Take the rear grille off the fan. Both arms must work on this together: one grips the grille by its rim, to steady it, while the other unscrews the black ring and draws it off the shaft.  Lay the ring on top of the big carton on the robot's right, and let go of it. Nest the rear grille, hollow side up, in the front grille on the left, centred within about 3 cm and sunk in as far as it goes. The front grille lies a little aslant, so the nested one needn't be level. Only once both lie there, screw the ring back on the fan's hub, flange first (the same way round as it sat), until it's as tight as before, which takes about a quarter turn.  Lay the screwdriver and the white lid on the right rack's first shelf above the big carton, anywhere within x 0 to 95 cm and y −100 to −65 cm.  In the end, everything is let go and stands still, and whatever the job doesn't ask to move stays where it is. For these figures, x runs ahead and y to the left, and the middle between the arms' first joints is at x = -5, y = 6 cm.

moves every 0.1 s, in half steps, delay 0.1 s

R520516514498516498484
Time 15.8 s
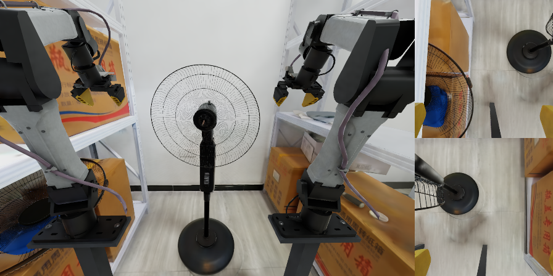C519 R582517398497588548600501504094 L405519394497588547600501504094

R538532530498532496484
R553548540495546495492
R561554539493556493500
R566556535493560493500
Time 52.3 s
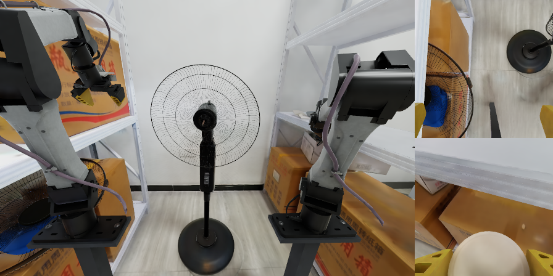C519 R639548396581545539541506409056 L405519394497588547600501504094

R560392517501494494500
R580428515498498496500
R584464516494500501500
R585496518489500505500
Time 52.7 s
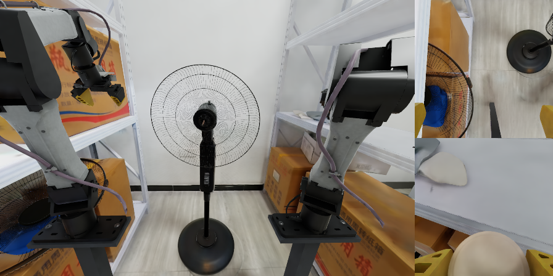C519 R650529397583538540540509409056 L405519394497588547600501504094

R562508517489498505500
R566510516490498503500
R576516515491500505500
R592522515491502505500
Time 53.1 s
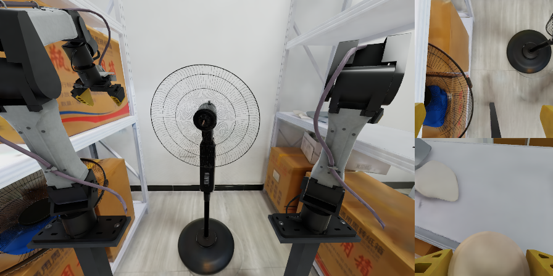C519 R661527398584540537537507407056 L405519394497588547600501504094

R570526514491500505500
R564544515491498507500
R569558518489498507500
R581572519489500507500
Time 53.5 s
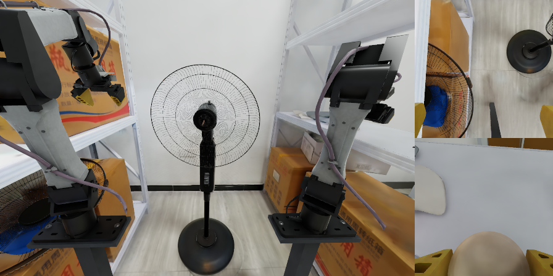C519 R670529399584542534535506406056 L405519394497588547600501504094

R562566515489500507500
R560566513489500507500
R568562514491500505500
R580572515491502505500
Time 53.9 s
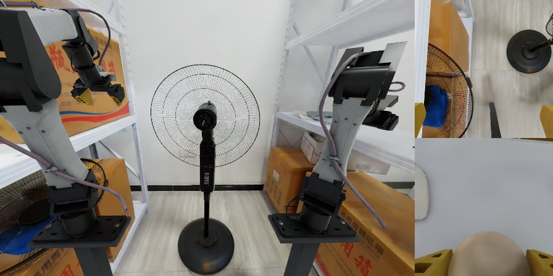C519 R680536401584545530532503405056 L405519394497588547600501504094

R562570511489500507500
R554572514491498507500
R554566516495498505500
R548566513495498505500
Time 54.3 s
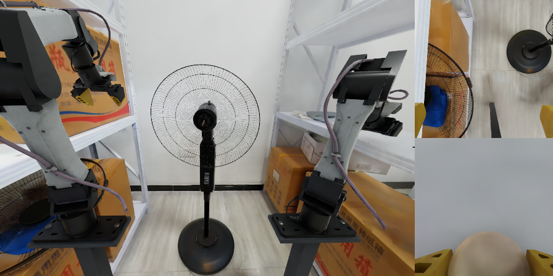C519 R688543402584547528531501405056 L405519394497588547600501504094

R535572508495498507500
R523558505495496505500
R517544504496496504500
R514540500495498505500
